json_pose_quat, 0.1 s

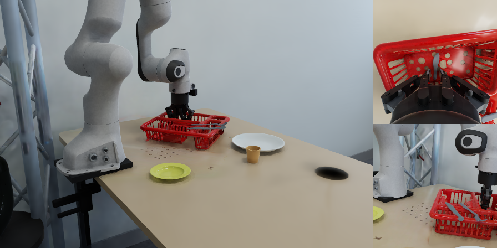R 408 137 21, 0 0 -100, 41 -91 0, 27. Camera -446 -1062 480, 57 77 -29, 80 -60 0
{"arm": {"position": [0.408, 0.137, 0.021], "rotation": [0.001, 0.978, 0.210, 0.001], "gripper": 0.027}}

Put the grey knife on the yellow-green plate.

{"arm": {"position": [0.406, 0.137, 0.019], "rotation": [-0.002, 0.978, 0.210, -0.004], "gripper": 0.000}}
